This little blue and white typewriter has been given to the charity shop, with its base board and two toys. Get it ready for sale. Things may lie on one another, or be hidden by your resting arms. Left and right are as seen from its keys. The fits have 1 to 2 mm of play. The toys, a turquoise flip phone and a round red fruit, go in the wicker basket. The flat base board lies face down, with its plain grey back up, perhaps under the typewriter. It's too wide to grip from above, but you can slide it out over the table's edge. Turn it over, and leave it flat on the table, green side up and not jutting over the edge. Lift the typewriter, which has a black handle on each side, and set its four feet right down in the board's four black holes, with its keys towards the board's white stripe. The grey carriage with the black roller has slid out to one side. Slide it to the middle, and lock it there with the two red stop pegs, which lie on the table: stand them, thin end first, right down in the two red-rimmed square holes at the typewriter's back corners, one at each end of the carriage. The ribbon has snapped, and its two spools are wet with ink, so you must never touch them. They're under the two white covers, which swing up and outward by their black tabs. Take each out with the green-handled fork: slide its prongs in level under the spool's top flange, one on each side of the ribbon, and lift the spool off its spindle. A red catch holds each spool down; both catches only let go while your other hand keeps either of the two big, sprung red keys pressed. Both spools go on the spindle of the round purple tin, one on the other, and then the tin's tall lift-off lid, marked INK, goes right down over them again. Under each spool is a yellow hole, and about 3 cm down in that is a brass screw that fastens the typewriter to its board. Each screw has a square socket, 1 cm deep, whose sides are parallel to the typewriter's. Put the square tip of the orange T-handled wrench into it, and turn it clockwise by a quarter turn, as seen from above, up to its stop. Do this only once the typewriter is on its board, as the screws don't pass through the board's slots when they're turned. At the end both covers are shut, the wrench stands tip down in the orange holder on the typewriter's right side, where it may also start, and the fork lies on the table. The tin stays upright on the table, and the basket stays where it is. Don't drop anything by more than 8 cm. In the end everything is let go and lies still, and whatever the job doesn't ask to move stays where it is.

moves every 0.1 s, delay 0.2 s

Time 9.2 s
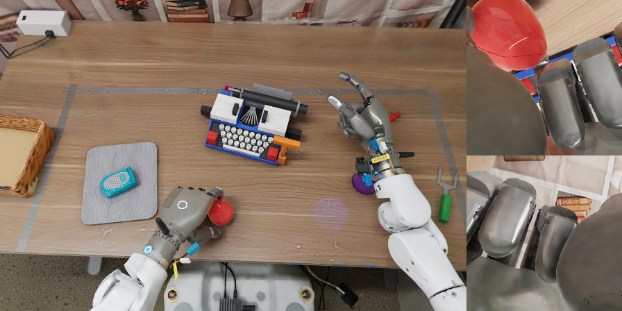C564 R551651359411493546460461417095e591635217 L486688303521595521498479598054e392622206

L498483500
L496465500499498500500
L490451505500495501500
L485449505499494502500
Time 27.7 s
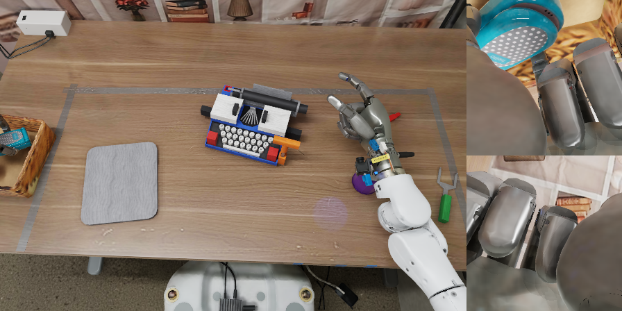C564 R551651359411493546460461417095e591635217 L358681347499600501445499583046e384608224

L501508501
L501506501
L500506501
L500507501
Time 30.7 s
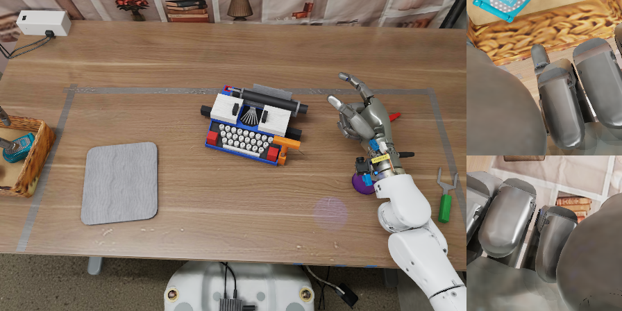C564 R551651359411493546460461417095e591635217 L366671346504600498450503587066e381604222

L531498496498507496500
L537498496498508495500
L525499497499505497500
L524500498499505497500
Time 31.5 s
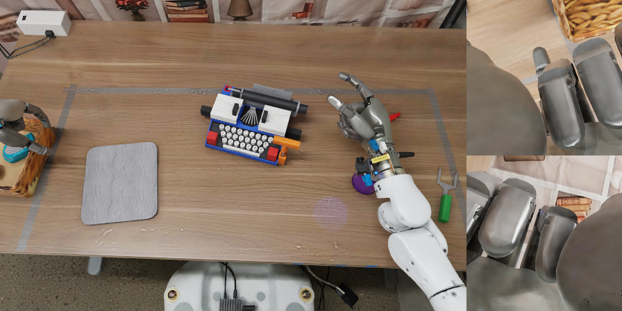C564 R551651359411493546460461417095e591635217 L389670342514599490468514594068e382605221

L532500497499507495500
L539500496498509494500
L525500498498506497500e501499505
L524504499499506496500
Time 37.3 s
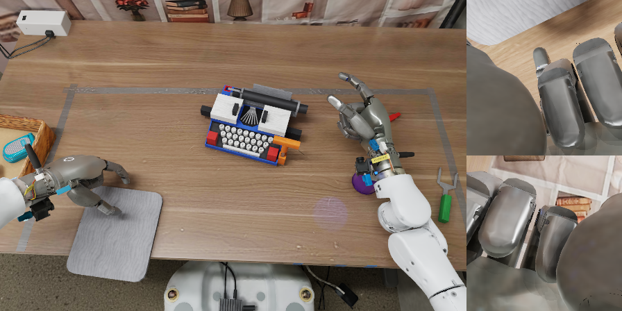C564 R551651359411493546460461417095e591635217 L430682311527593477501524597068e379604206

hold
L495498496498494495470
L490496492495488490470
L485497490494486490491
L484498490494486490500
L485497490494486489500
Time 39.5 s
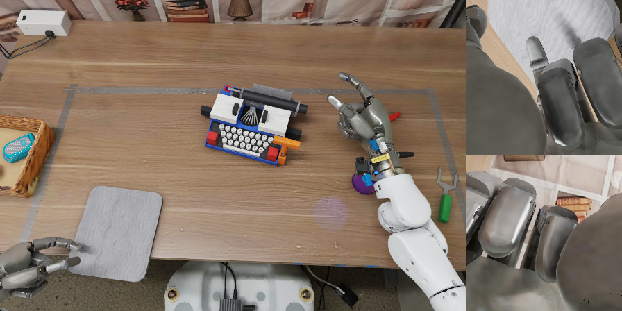C564 R551651359411493546460461417095e591635217 L415677274591539512461575552038e396602156

L497506479494485490500
L500507487495486490500
L501509492494485489500
L502511494494485489500
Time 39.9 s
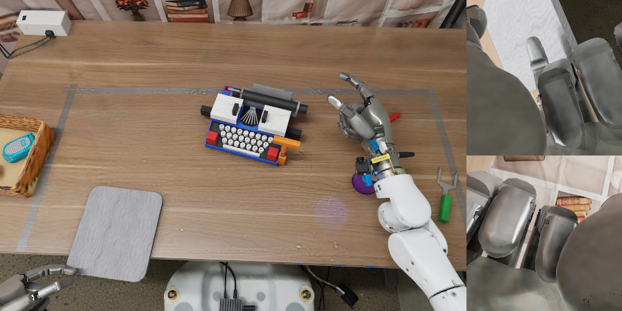C564 R551651359411493546460461417095e591635217 L414679266592527529463585538038e404601147

L502511495495486489500
L503510496495486489500
L503511496494486489500
L503511497494486489500
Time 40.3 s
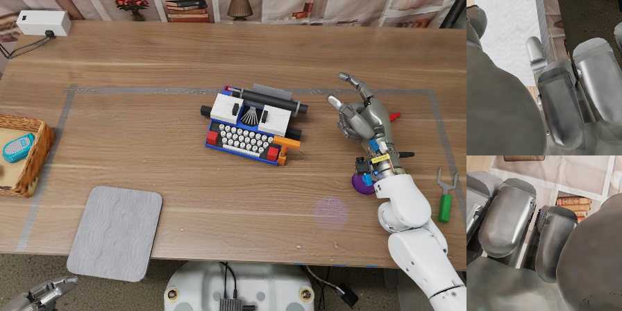C564 R551651359411493546460461417095e591635217 L414683264587515546471593523038e411603144

L502510497495486489500
L503509497495486489500
L503510497495485489500
L503510498495486489500
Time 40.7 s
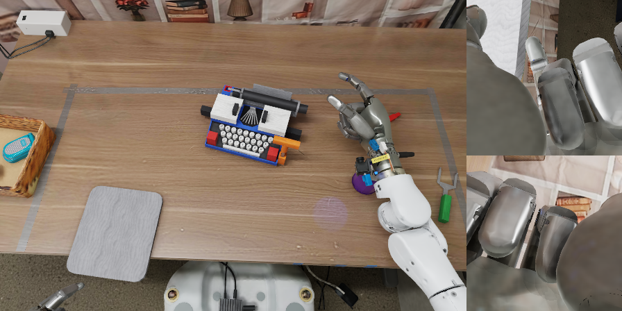C564 R551651359411493546460461417095e591635217 L415688262578507562483598510038e419606142

L503510499496488491500
L502506500498493495500
L503505502499496496500e504503501
L503505503499497497500
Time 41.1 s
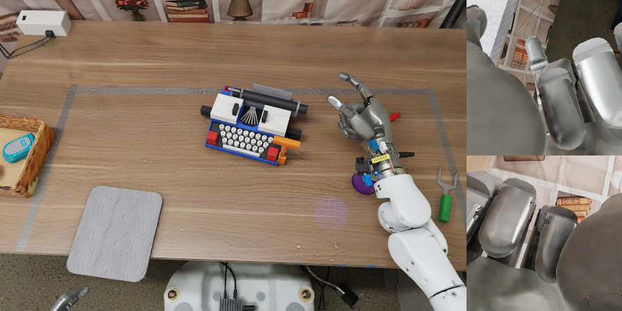C564 R551651359411493546460461417095e591635217 L416691261568502574494600502038e425609141

L504506503499497498500
L504506503499497498500
L504505503499497498500
L502503502
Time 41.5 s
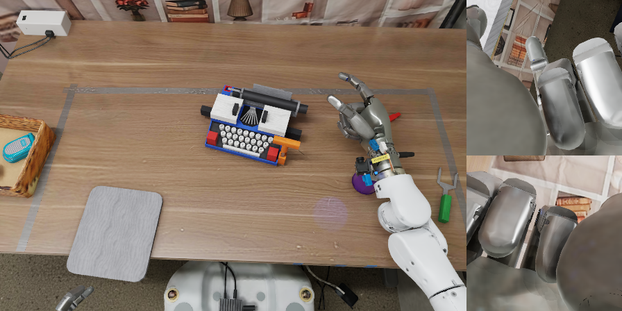C564 R551651359411493546460461417095e591635217 L417694262564501576498600501038e427611142

hold
hold
hold
L505499508
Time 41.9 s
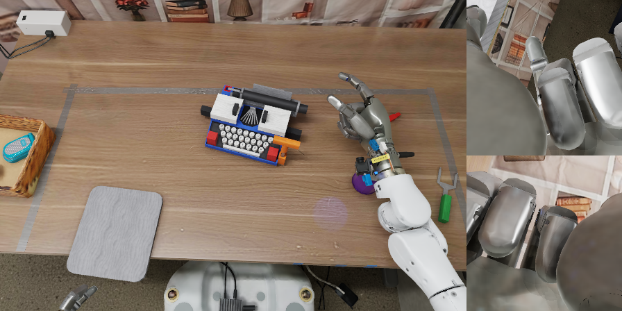C564 R551651359411493546460461417095e591635217 L418694263563501577499600500038e428612143

L510499516500500499500
L514497520
L513498518
L509499511
L508499509
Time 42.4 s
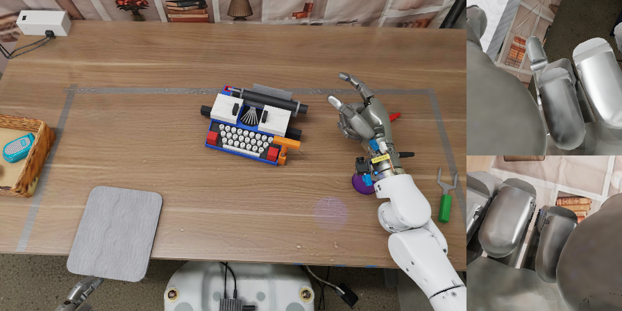C564 R551651359411493546460461417095e591635217 L422694269563501577499600500038e428615145

L507500508
L507499509
L506499508
L503499507500500500478
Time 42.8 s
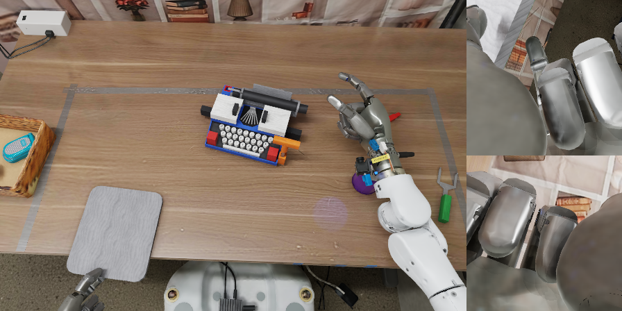C564 R551651359411493546460461417095e591635217 L425694272563501577500600500038e429617147

L500500507500500500478
L498500508500500500494
L497501507
L497500504500500500482
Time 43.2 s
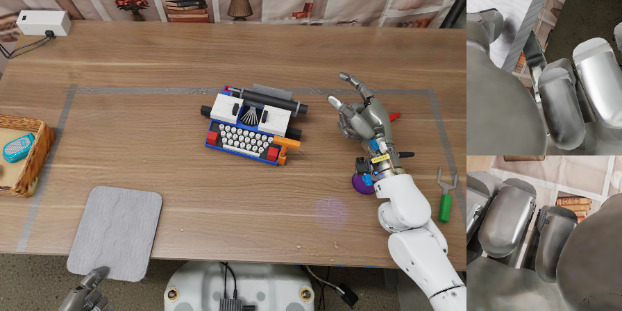C564 R551651359411493546460461417095e591635217 L426694274563500577500600500017e429619148

L498500501500500500482
hold
hold
hold
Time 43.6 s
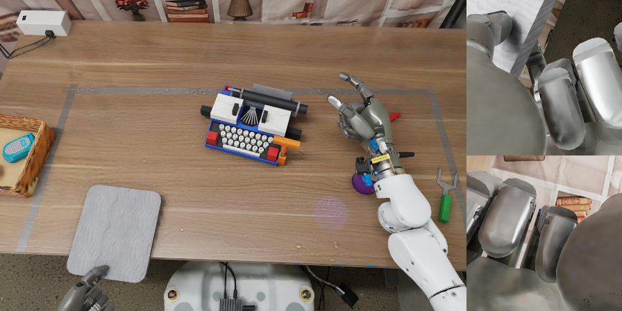C564 R551651359411493546460461417095e591635217 L425695275563501577500600499007e429620149

hold
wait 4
R500498489495496504460 L500490501
R499496479489493509460 L501481501500501499497
R499495473487491509475 L502476502501501498497
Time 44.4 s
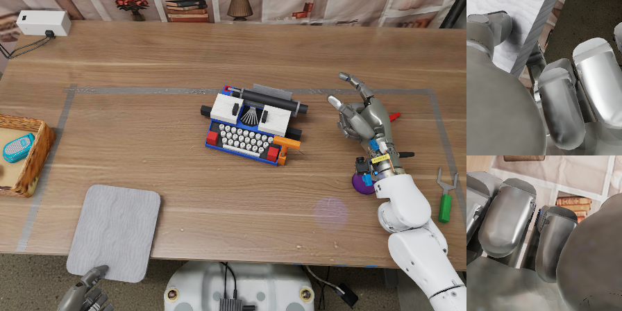C564 R550651358411492544463458417069e593634215 L425694275563501577500600499007e429619149

R498494472488491509490 L502477502501501498497
R499494472488491509500 L504476503500502497497
R499495472488491509500 L505475503500503496497
R500495473488491509500 L506474505501504495497
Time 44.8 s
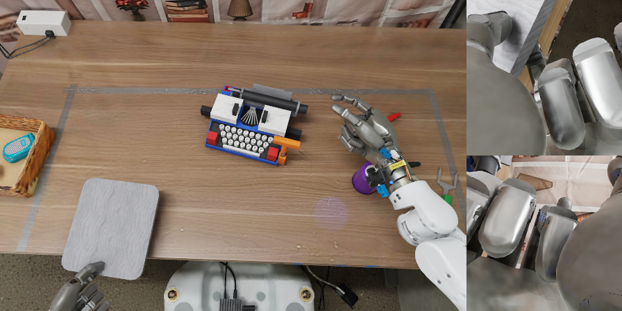C564 R550649347407485535481438424043e602628208 L427684276565497576504600500007e427618148

R500495474487491509500 L506473506502504494497
R500495474487491509500 L507473507502505493497
R501494474488491509500 L508473508502505493497
R501495473488492509500 L508473509502505492497
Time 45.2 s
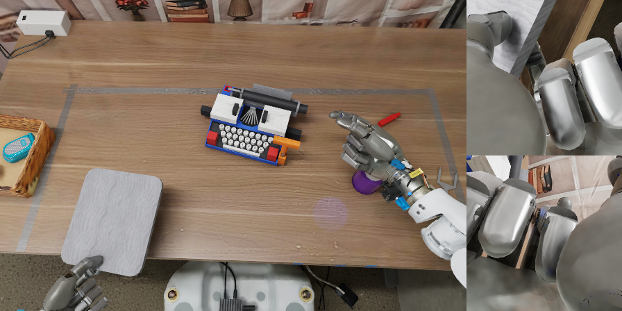C564 R549647337406477526501424436043e609622202 L430673278569489572514599501007e424618149

R501496474488492509500 L508474508502505492497
R500496473487491509500 L508474508501506492497e477497510
R501496474487491509500 L508474508501506492497e473494509
R501496475488491509500 L509476507501506493497
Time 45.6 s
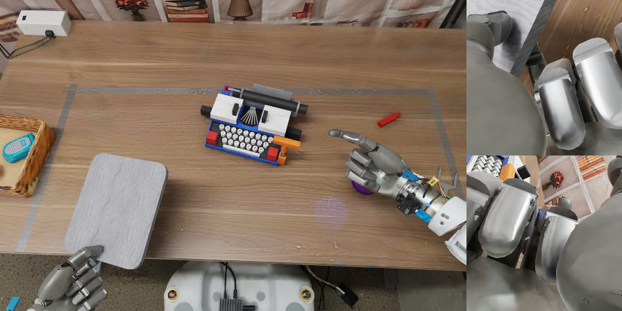C564 R549645326408467519521415452043e614615200 L434662281572478566527596502007e418619153

R502498475487492509500 L509476506501505492497
R502498475487492509500 L509474507502505491497
R502497475487491509500 L509475508502505492497e474490511
R502498476487491509500 L505486505501503496497e477487506
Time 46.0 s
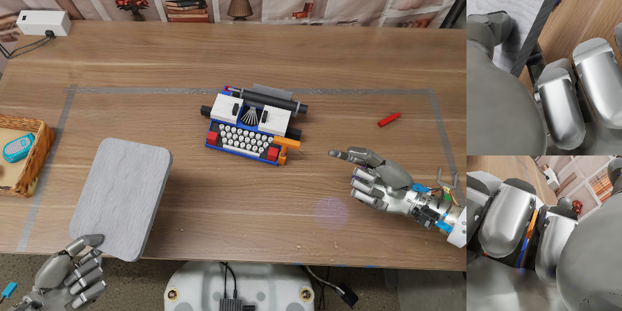C564 R548642315411456514539412472043e618609200 L438651284573468560539592502007e409617157

R502498476487492509500 L503499500
R501498475487492509500 L502503498
R500498474487491509500
R500499477488492509500
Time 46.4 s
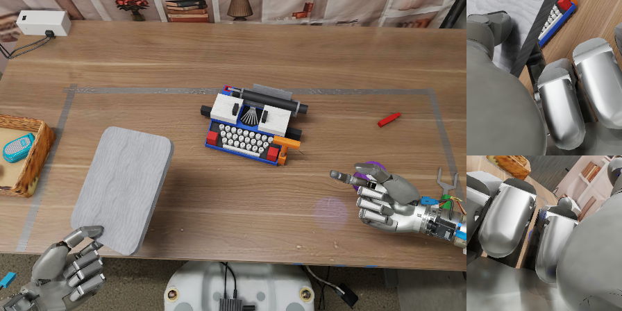C564 R548640305417446512553416493043e620605202 L439647285573465558542591502007e404614159

R500499482490494507500 Le493493500
R500499485491495506500 Le493493499
R500500492495497503500e498504501 L501501498
R500500494496498502500e498504501
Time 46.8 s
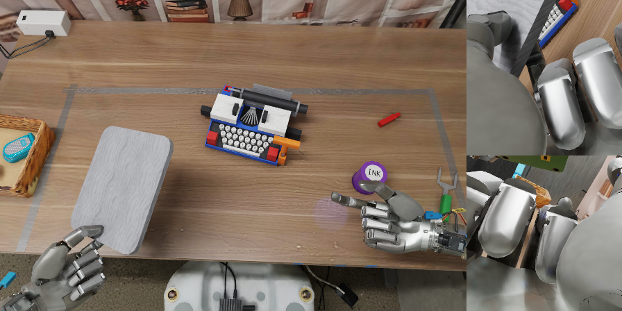C564 R548639296422439513562423512043e621603204 L439647285573465558542591501007e403614159

R501497494496498504500
R501497493497497504500
R500500493496497502500
R500500493496498502500
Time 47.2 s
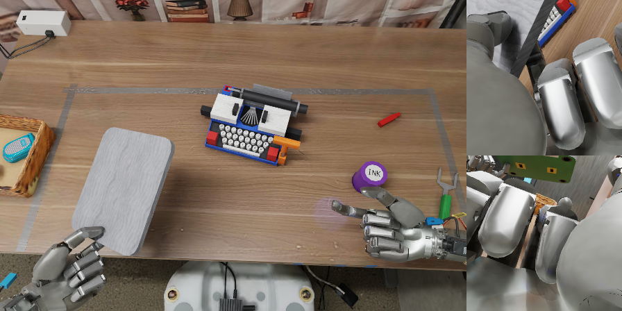C564 R548638293424436513565426518043e621603204 L439647285573464558543590501007e402613158

R500499493496498503500
R500500494497498503500
R500501497
Re502495503 Le496497501
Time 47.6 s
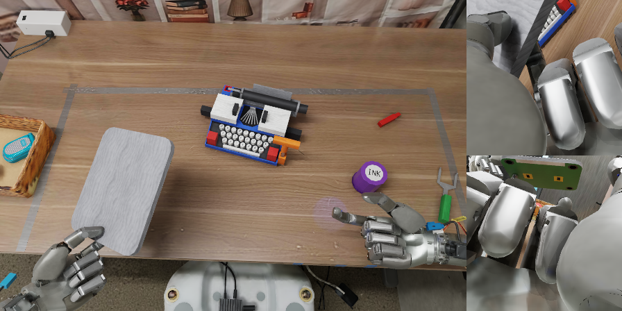C564 R548638291426434514567430524043e621603205 L439647285573465558543590501007e402613158

Re502495502 Le496497501
hold
hold
hold
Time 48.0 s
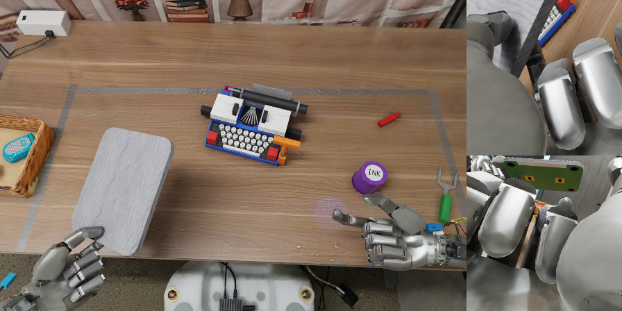C564 R548638291426434514567430524043e622602206 L439647285573465558542591501007e401612159

hold
R496490497497500507500 L512489505505505497497
R491481494495501514500 L525479510511509495497
R489479492494502517500 L530474513514511495497
R489479490493502518500 L530475512513511494497
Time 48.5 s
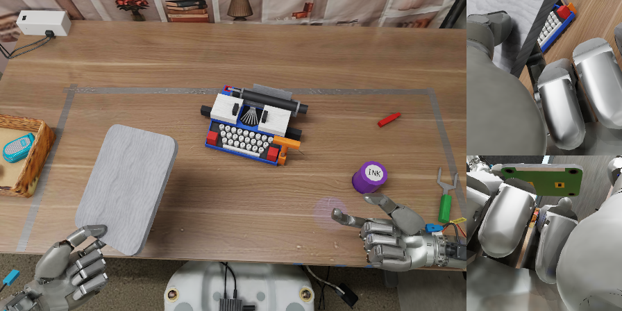C564 R546634290433427517574438525043e621603205 L444643287576458550546589505007e401614162

R489480489493501518500e499503494 L530474513513510494497
R489480490493501518500e499501495 L531475513513510494497
R488482490493501517500 L531474513514511494497e492510531
R488481489493501517500 L530474513514511494497e491509534
